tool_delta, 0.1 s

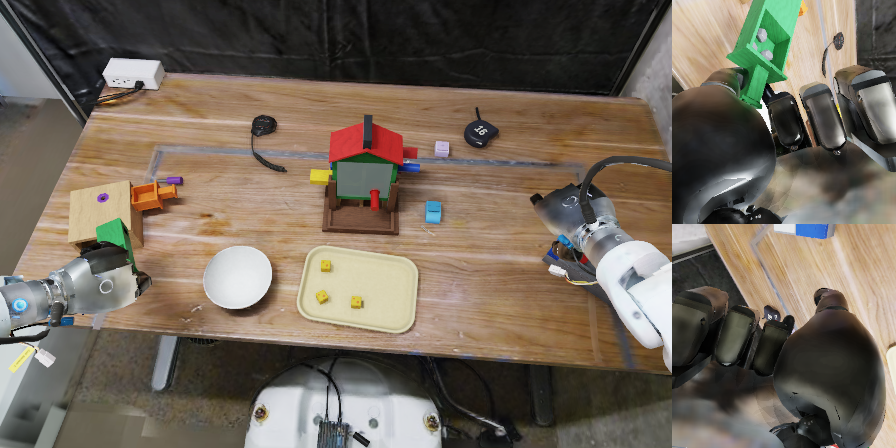R 360 661 386, 23 93 27, 11 26 -96, 35, tips 3 -135 244, 3 -180 244, 13 -139 144, 30 -147 140, 45 -146 122. L -359 713 318, -29 79 55, 86 -4 51, 14, tips -36 147 235, -38 170 235, -17 145 149, 0 151 138, 18 158 128. Camera 900, 0 86 52, 100 0 0

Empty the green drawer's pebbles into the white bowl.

R500500500500500500501t500499500i500501500l500500500 L503530476504494497487t500500500l500500500
